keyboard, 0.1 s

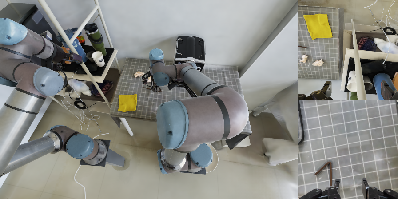R 21 803 546, 0 100 -1, -32 -1 -95, 42. L -412 496 514, 4 87 49, -100 0 8, 88. Camera 930, -3 87 49, 100 4 0

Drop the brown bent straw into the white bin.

R> d1 f2 w9
